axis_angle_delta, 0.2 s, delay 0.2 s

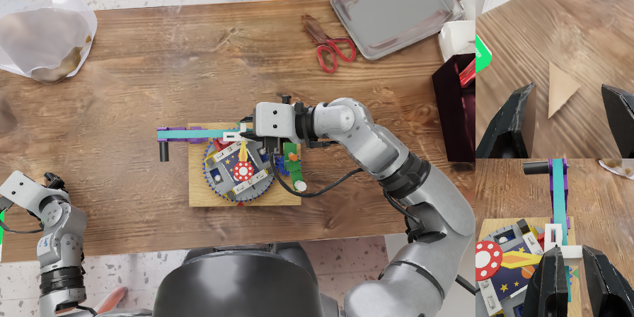R 298 -15 186, 18 81 -56, 97 -5 23, 16. L 244 426 35, 51 65 -56, 79 -61 0, 51. Camera 106 9 737, 24 -1 -97, -5 -100 0

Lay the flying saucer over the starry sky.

right position: 0.6 0.6 0.7; rotation: 0.50 -0.76 0.42 3.7; gripper: 0.0
left position: 0.0 0.0 0.0; rotation: -0.88 -0.01 0.47 0.1; gripper: 5.2
